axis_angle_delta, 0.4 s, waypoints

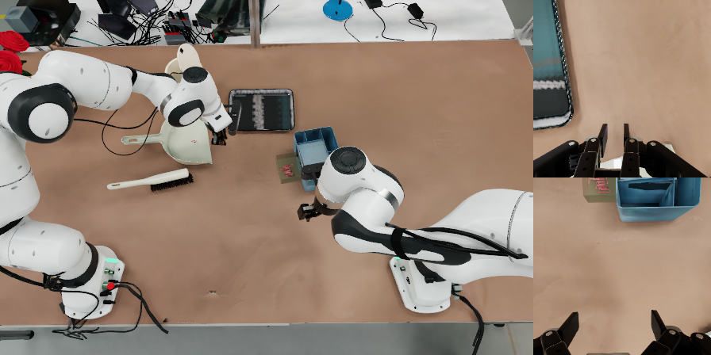R 113 -196 186, 0 -1 -100, 19 -98 1, 88. L 457 122 52, -2 -10 -100, -99 15 0, 24. Camera -192 -29 1141, 41 -1 -91, -2 -100 0

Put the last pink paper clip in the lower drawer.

right position: 0.0 0.0 0.0; rotation: -0.38 0.91 -0.14 0.1; gripper: 8.9
left position: 1.0 8.7 -0.3; rotation: 0.62 -0.05 -0.78 10.2
